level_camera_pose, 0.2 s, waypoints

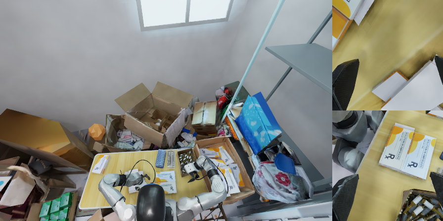R 101 932 255, -64 70 -31, -42 2 91, 81. L -189 1062 233, 17 99 1, -71 13 -69, 81. Camera 1125, -2 74 67, 100 3 0
R525733314436570469458502591081 L453766308517599501429513431081

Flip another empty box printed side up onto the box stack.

R525733314436570469458502591082 L448765309514599501423512438082
